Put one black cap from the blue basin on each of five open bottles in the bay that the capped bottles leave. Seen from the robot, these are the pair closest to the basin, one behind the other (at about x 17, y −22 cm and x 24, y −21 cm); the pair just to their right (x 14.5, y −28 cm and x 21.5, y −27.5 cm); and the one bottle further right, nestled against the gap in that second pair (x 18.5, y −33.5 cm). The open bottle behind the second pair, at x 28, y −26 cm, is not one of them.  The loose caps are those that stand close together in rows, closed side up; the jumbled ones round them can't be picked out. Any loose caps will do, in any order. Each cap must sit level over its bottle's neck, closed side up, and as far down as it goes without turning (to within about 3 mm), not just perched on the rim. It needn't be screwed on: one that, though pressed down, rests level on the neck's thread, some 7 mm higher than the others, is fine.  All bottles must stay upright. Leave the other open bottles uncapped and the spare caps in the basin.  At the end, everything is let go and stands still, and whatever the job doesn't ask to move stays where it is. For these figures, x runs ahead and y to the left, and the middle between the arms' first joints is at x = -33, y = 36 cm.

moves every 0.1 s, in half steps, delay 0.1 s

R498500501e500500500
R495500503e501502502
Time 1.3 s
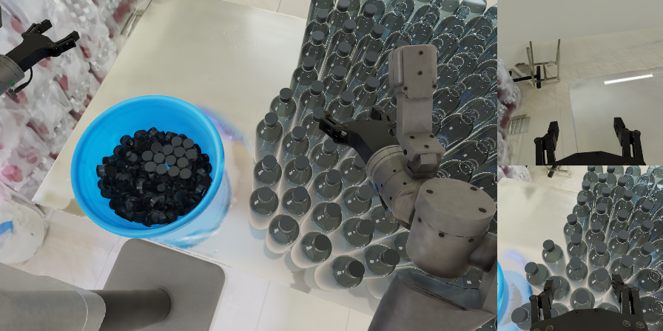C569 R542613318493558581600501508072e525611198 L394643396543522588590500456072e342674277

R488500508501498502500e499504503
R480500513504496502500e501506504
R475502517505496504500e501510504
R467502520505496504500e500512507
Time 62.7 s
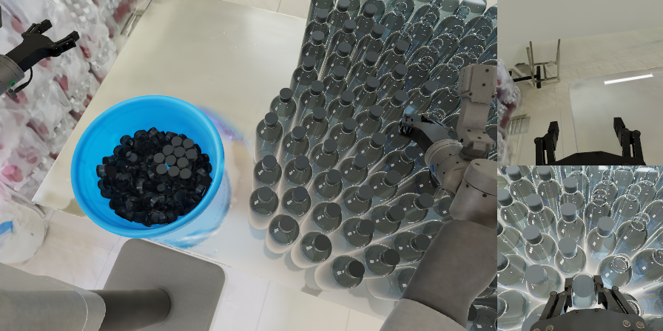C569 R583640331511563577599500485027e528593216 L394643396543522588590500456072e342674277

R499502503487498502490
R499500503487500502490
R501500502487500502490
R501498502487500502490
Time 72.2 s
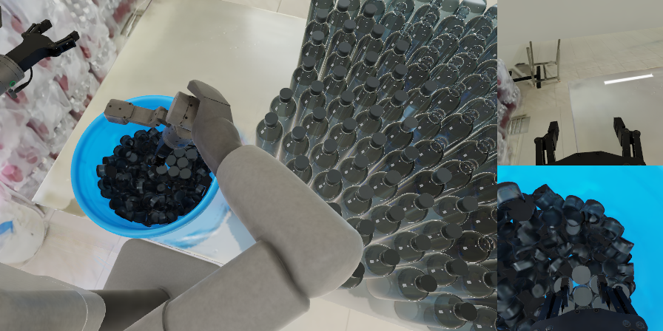C569 R444679329451587511521499598036e515586261 L394643396543522588590500456072e342674277

R491508504
R491506504
R489506502
R488508503
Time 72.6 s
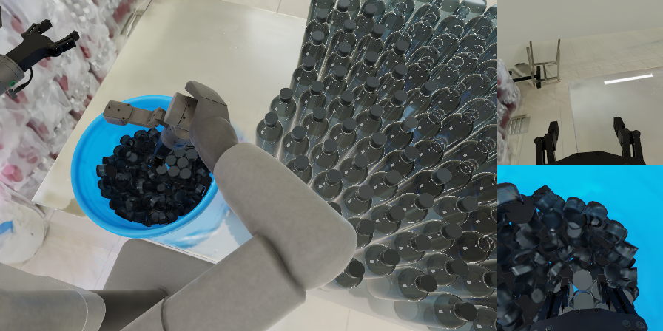C569 R442680329451587510520500598036e514587263 L394643396543522588590500456072e342674277

R489508502
R491508504
R491508504
R492504503
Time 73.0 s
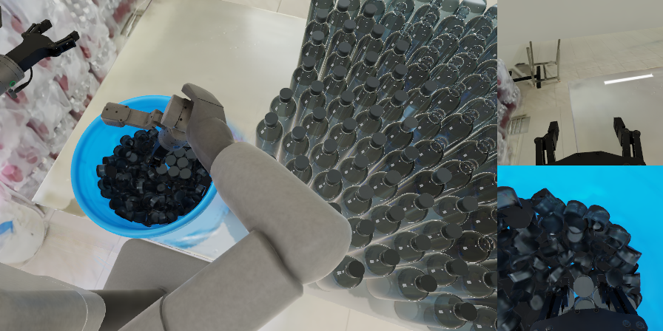C569 R441682329451587510520500598036e513588264 L394643396543522588590500456072e342674277

R497504502
R498508504
R499510503
R498512501
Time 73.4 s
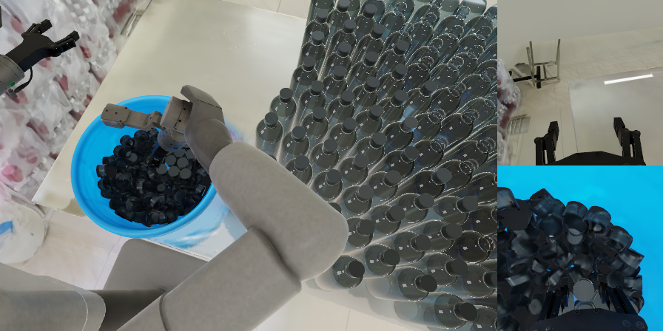C569 R440684330451587510520500598036e513589265 L394643396543522588590500456072e342674277

R501512502
R501510502
R501506502
R500506500
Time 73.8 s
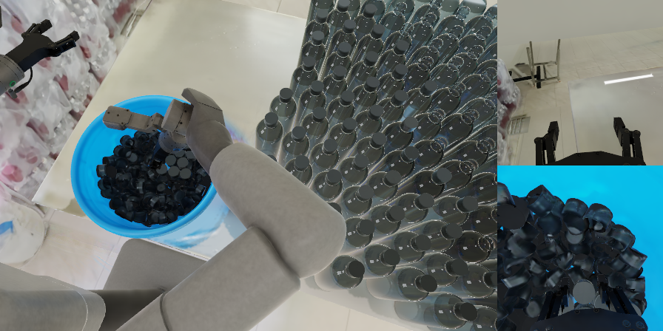C569 R440686330451587510520500598036e513589266 L394643396543522588590500456072e342674277

R503504501
R507502500
R507500500
R507498500
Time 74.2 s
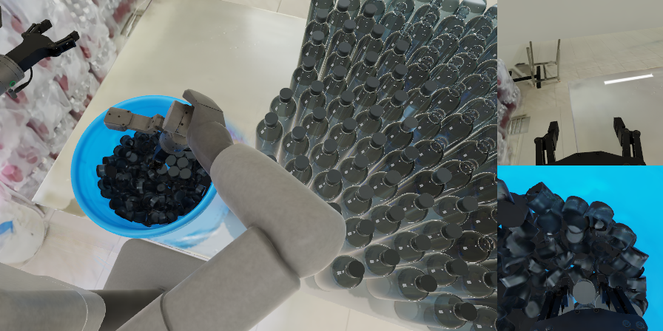C569 R441687330451587510520500598036e513590266 L394643396543522588590500456072e342674277

R504498499500500500479
R503498501500500500479
R501498502500500500485
R501498502500500500488
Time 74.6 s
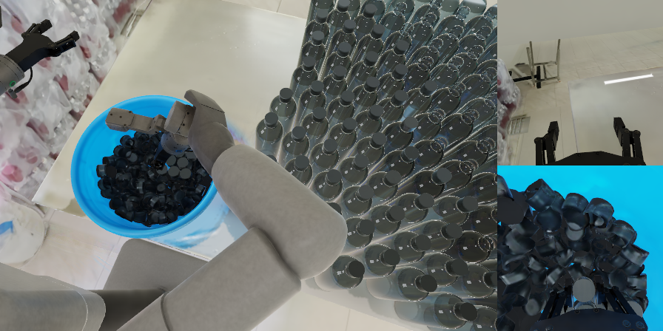C569 R441687329451587510520500598027e513590265 L394643396543522588590500456072e342674277

R501498502500500500488
R501498502502500499488
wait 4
R500488500498502501490
R500476500499502503490
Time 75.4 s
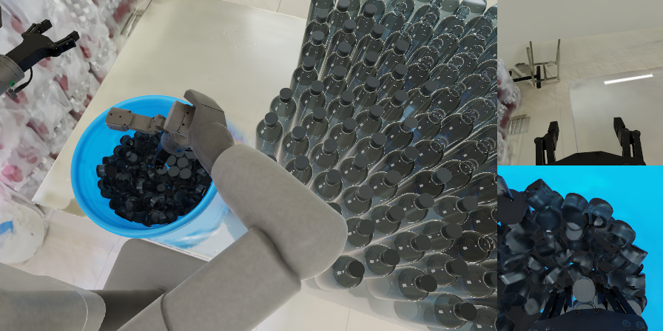C569 R441686329451587510521500598027e513589265 L394643396543522588590500456072e342674277

R499440503503504508490
R499412503503506512490
R511392505505508514490
R522386504505508514490
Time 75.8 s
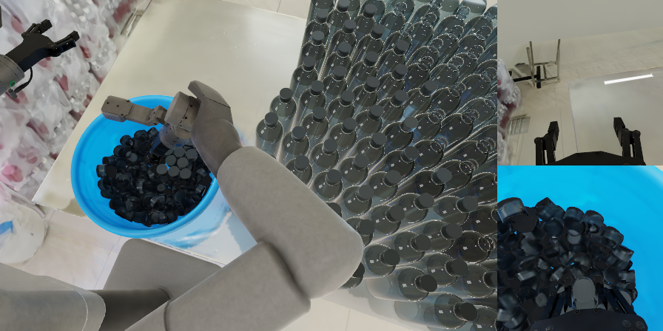C569 R442672329446583513525501597027e517585258 L394643396543522588590500456072e342674277

R538384506507510514490
R547386509507510514490
R560392507507514514490
R570396508507516514490
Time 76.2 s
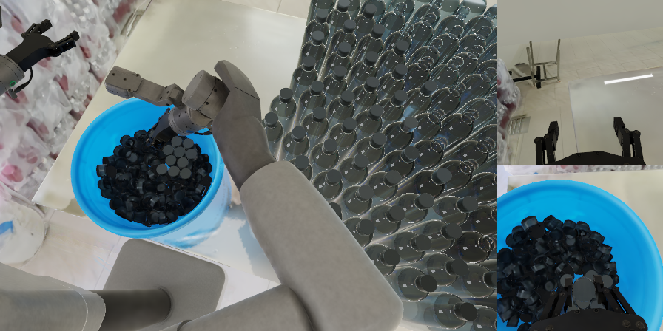C569 R451650330439577520532501595027e522582245 L394643396543522588590500456072e342674277

R574414503506518513490
R573430501507520510490
R571450498504520507490
R570462496503520505490
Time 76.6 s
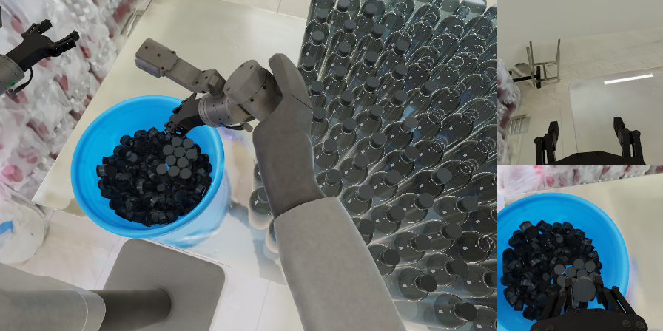C569 R466636330437571531544501590027e526583232 L394643396543522588590500456072e342674277

R567470496503520505490
R570478494503522505490
R574484491502524503490
R571488491502522503490
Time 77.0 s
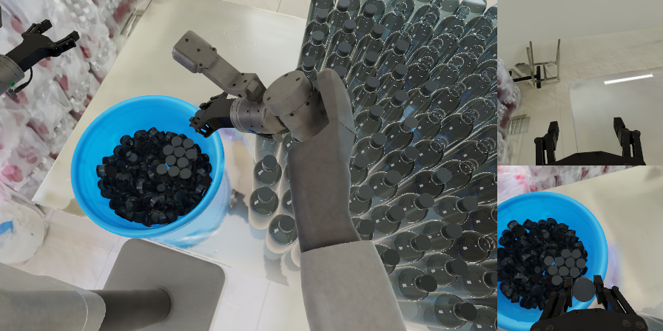C569 R480631329441569541558500582027e527587222 L394643396543522588590500456072e342674277

R568492490504522502490
R573498490501524502490
R573500490501524502490
R573500490503524501490
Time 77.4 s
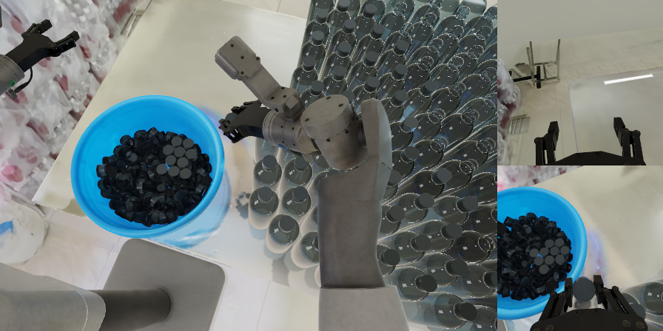C569 R494631326447568551570500572027e528592213 L394643396543522588590500456072e342674277

R575500490503526501490
R573500490501524502490
R573500490501524502490
R575500490503524501490
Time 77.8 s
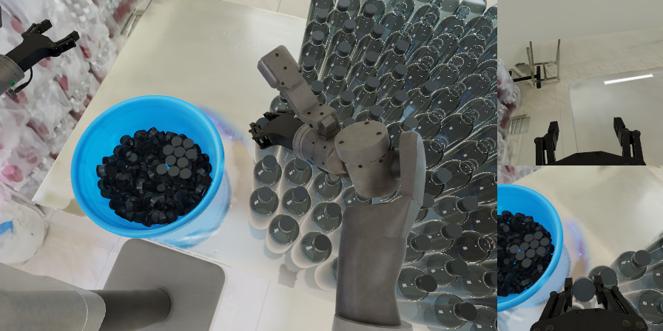C569 R509632324457568560581500558027e527597206 L394643396543522588590500456072e342674277

R574498491504524502490
R574498491504526502490
R575498490503526501490
R574498489503524501490
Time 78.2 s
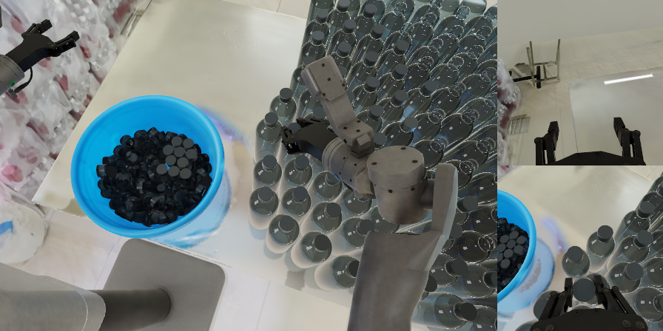C569 R524632322468566568590500543027e526601201 L394643396543522588590500456072e342674277

R575496490503524501490
R575498490503524501490
R574498489503524501490
R574500489503526501490
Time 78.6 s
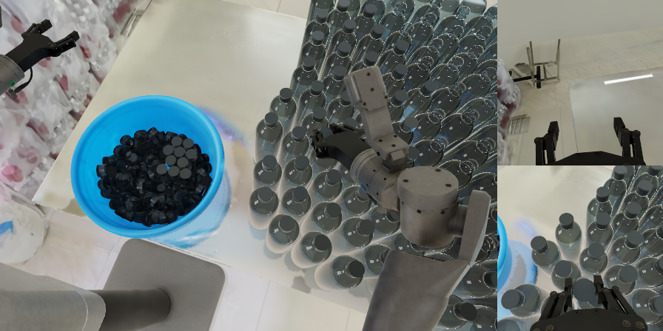C569 R537633320478565572596500530027e526604199 L394643396543522588590500456072e342674277

R575498490503526501490
R573498490503524501490
R574498489503524501490
R576498487503524501490
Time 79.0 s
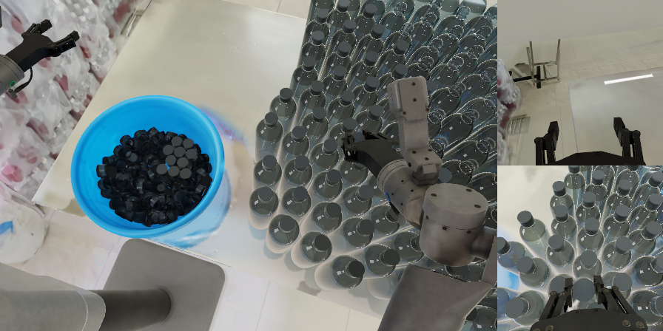C569 R552633318491564576599500512027e525605197 L394643396543522588590500456072e342674277

R574498489502524499490
R574500489502524499490
R574502489503524501490
R574502489501524502490
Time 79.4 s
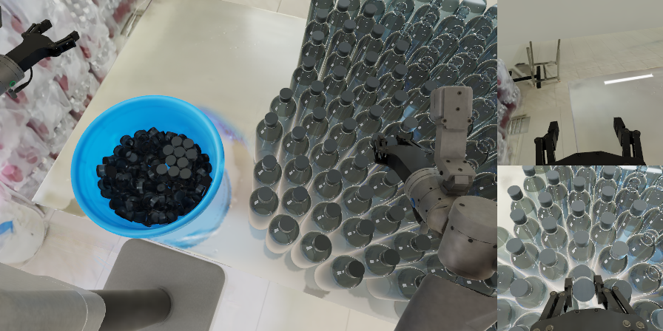C569 R569633315506563578600500493027e525606197 L394643396543522588590500456072e342674277

R573500490500524500490
R565500490502522499490
R557502491502518499490
R546502493500514500490
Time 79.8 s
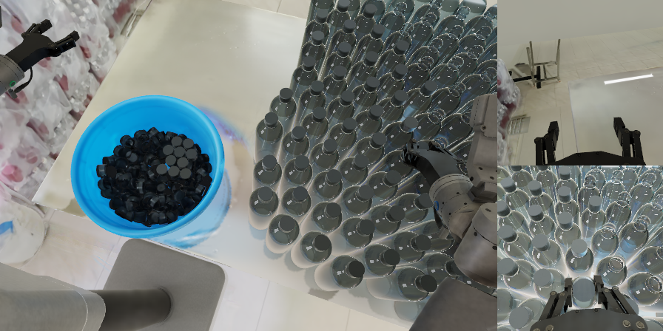C569 R582634313518562576597500477027e525604198 L394643396543522588590500456072e342674277

R525500498500508500490
R521500498500506500490
R522502497500508500490
R524502496499508498490
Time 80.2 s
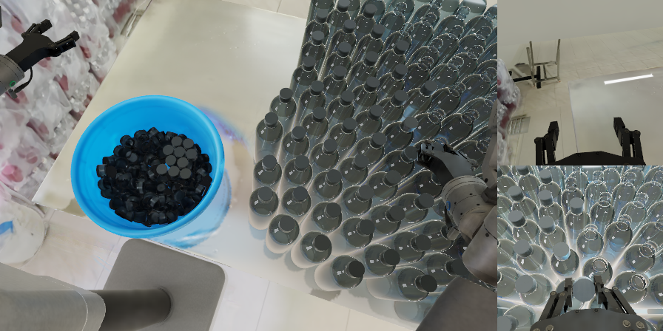C569 R587633313522562575596500472027e526604199 L394643396543522588590500456072e342674277

R518502498499506498490
R516502499
R513502498500504500490
R513502498500506500490
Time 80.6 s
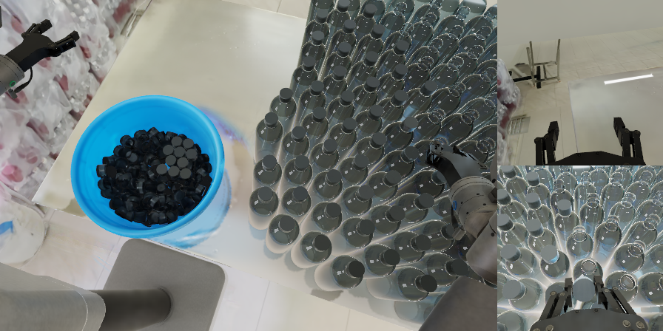C569 R591634312525562574595500468027e526603200 L394643396543522588590500456072e342674277

R513502498
R511502498
R504502499
hold
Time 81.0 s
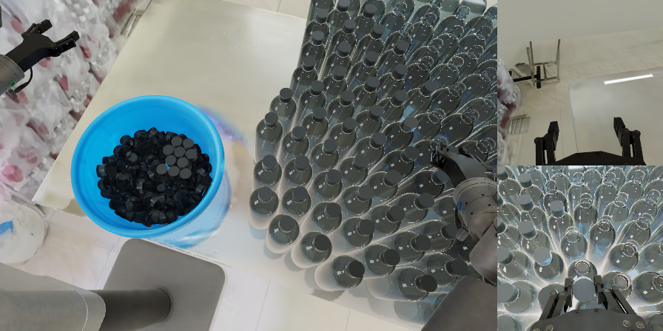C569 R593634311527562574594500466027e526602200 L394643396543522588590500456072e342674277

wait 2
R502502506
R502506511
R503508508501500502490
R504508507
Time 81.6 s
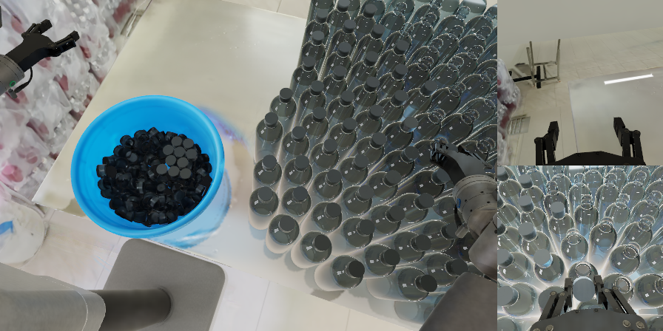C569 R593634313526561574594500466027e526601201 L394643396543522588590500456072e342674277

R506508508
R504506509
R506508508
R506508508
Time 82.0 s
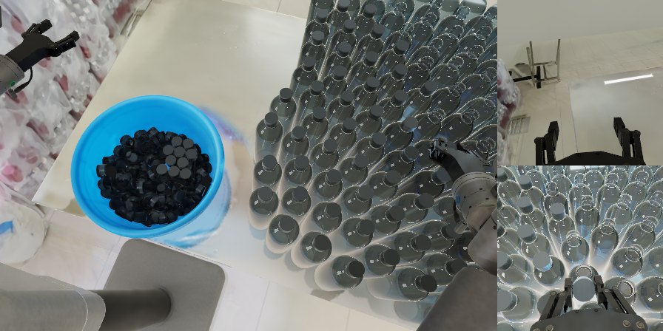C569 R594636315526561575594501466027e527600203 L394643396543522588590500456072e342674277

R504508507
R504508507
R506508508499502498490
R506508508
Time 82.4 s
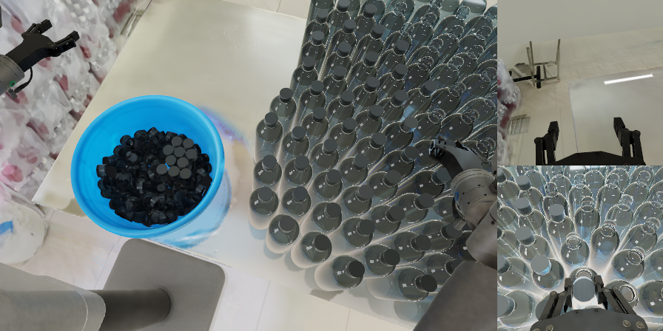C569 R595637317527561574594500466027e527599204 L394643396543522588590500456072e342674277

R504508507
R504510507
R506512508
R503508505
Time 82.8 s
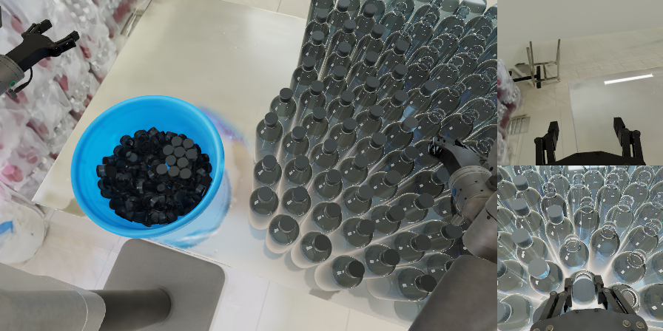C569 R595638318527561574594500466027e527598206 L394643396543522588590500456072e342674277

R503508505
R504508507
R506508508
R504506507
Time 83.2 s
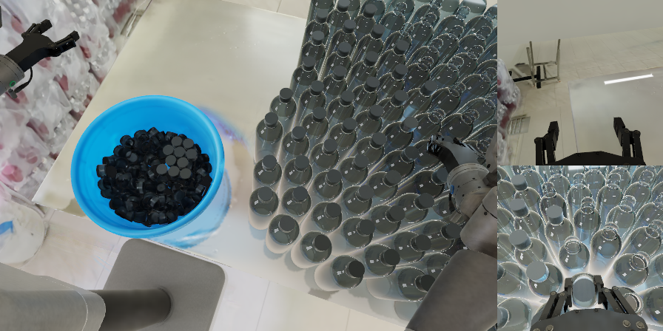C569 R596640320527561574594500466027e528597208 L394643396543522588590500456072e342674277

R503504508
R504502509
R504502507497500502490
R503504505492500503490
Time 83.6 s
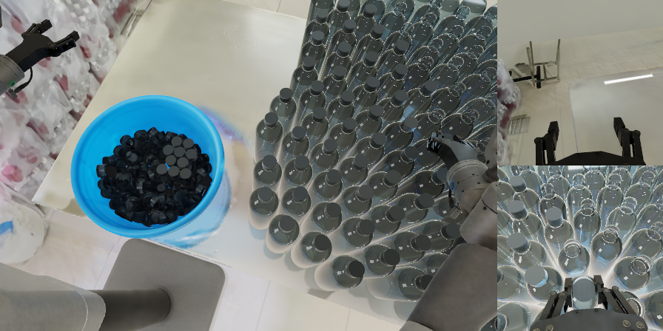C569 R597640321527562574594500466027e528595210 L394643396543522588590500456072e342674277

R502504503488500503490
R499502503486500505490
R501502502486500505490
R501502502486500505490
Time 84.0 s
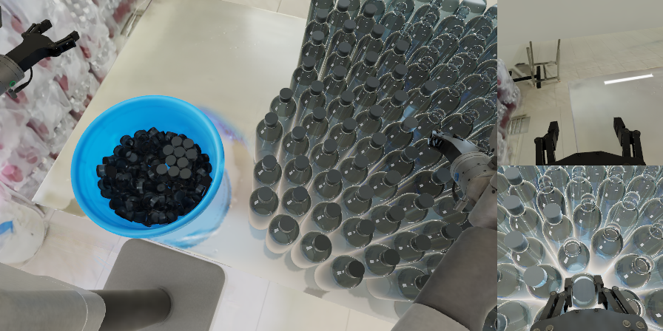C569 R597641322524569568594500466027e528592216 L394643396543522588590500456072e342674277

R501504502486500505490e500494532
R501504502486500505490e501494533
R501504502487502506490
R501504502486500505490
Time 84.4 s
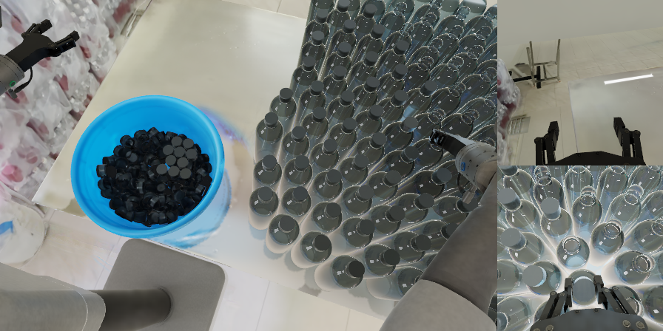C569 R597641322522576561594501465027e528590223 L394643396543522588590500456072e342674277

R502504499486500505490
R502504499486500505490
R502504499486500505490
R500506500486500505490
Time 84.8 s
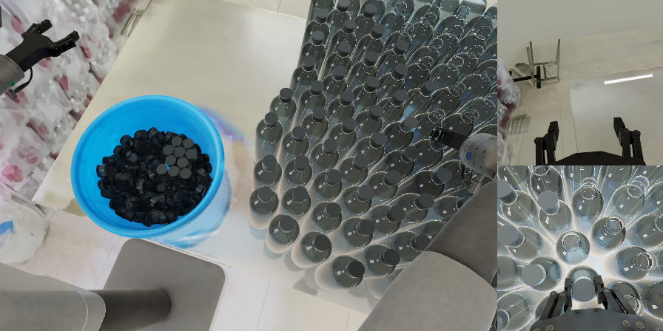C569 R597642322519582554594501466027e527587230 L394643396543522588590500456072e342674277

R500506500488502503490
R502508499488502503490
R502508499492500503490
R502508499
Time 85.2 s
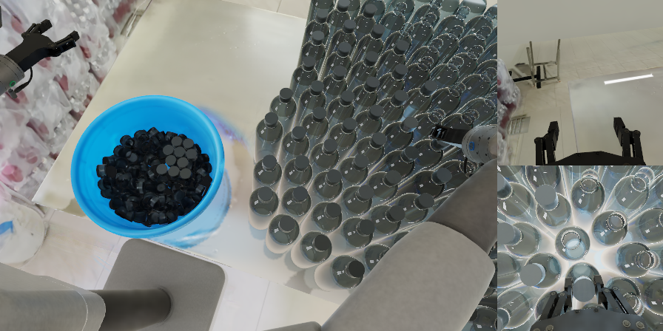C569 R597643322517587547594500465027e525586238 L394643396543522588590500456072e342674277

R501510497
R500508500
R499508498
R499508498
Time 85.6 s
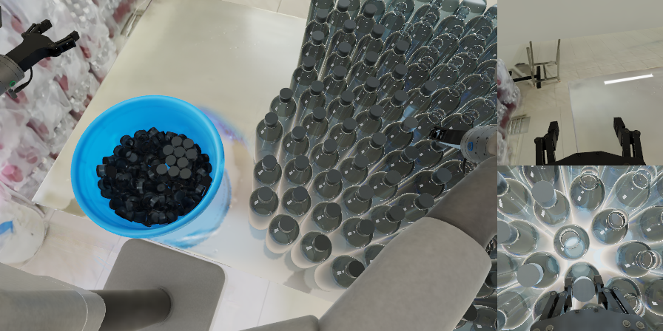C569 R597644321517587546594500465027e525586239 L394643396543522588590500456072e342674277

R499506498
R499506498
R499506498
R498506497
R498506497
R498506497
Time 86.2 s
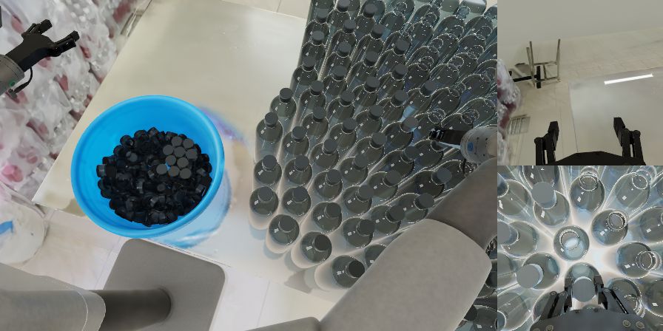C569 R597645322517587547594500465027e525586239 L394643396543522588590500456072e342674277

R499506498
R499506498
R498502501500500500514
R499500503500502500510
R498500501500502500507
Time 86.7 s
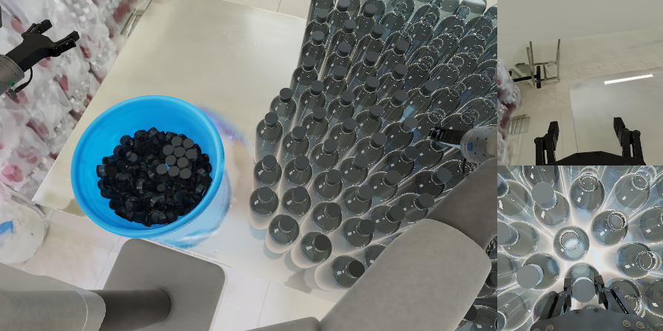C569 R597645322517587547594500465036e525586238 L394643396543522588590500456072e342674277

hold
R498484501504500499500
R501470502508500497500
R492442503518496495500
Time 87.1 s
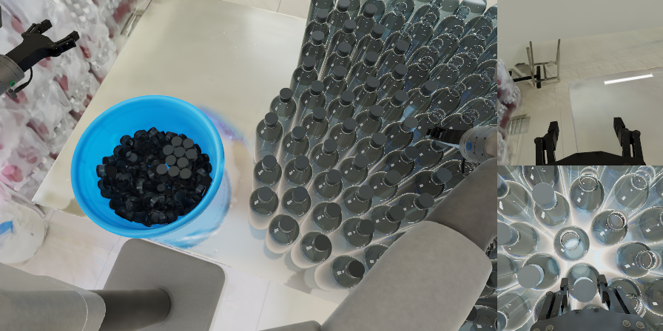C569 R597643322519586548593500465036e526586234 L394643396543522588590500456072e342674277

R483422504524494493500
R458432506524486493500
R435456510521478495500
R423478508518476498500
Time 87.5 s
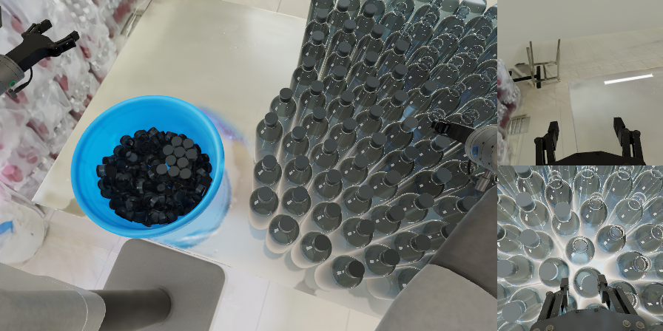C569 R592633322518578560596500471036e527586223 L394643396543522588590500456072e342674277

R425488507515476497500
R423492508512474499500
R421494508510474501500
R425494507511476498500
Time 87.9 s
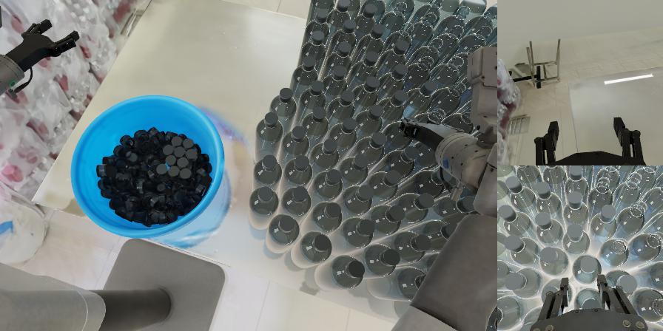C569 R575631324506572569600500490036e528592211 L394643396543522588590500456072e342674277

R422496506507476500500
R422494506503474501500
R425494507503474501500
R427494506502476499500
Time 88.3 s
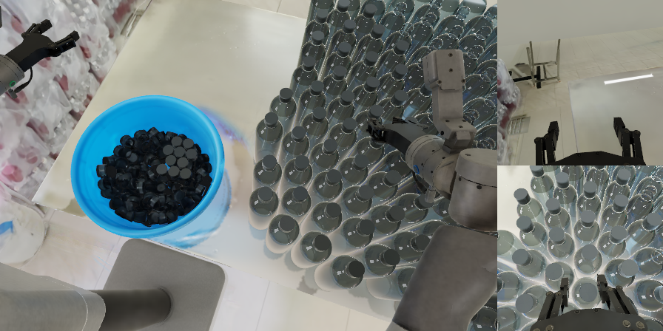C569 R562631324496570571600500506036e527595207 L394643396543522588590500456072e342674277

R426498504500476500500
R422496506498476501500
R426496504497476499500
R424496505498474497500
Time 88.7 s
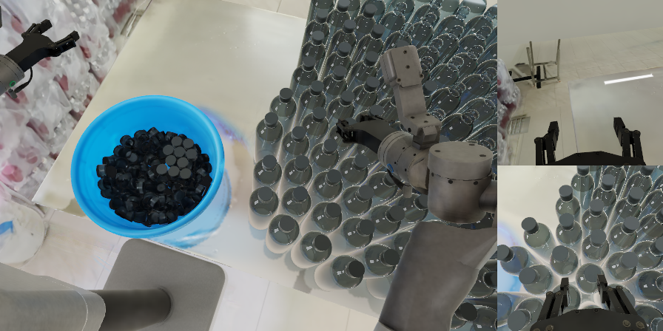C569 R545631325482571568597501525036e527595207 L394643396543522588590500456072e342674277

R425496507499474498500
R424498505497476499500
R426500504496476498500
R423502504496474498500
